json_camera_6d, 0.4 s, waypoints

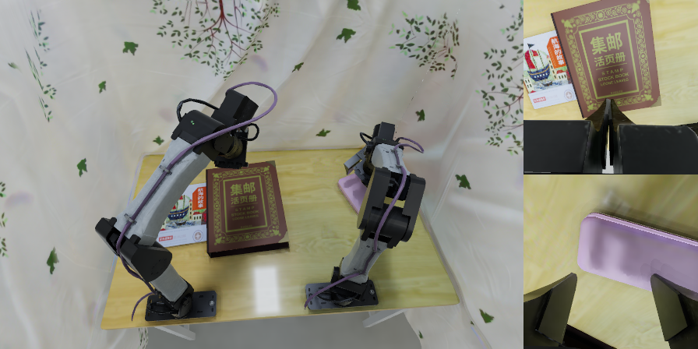R 332 23 980, 18 26 95, 60 74 -31, 86. L -68 -29 754, 8 1 100, 99 9 -8, 0. Camera 908, -3 -56 -83
{"right": {"position": [0.332, 0.023, 0.980], "rotation": [0.784, -0.621, 0.023, 0.595, 0.740, -0.314], "gripper": 0.086}, "left": {"position": [-0.068, -0.029, 0.754], "rotation": [0.087, -0.996, 0.001, 0.993, 0.086, -0.084], "gripper": 0.000}}

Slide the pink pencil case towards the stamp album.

{"right": {"position": [0.403, 0.034, 0.997], "rotation": [0.771, -0.621, -0.143, 0.483, 0.716, -0.504], "gripper": 0.087}, "left": {"position": [-0.068, -0.028, 0.754], "rotation": [0.087, -0.996, 0.001, 0.993, 0.086, -0.084], "gripper": 0.000}}
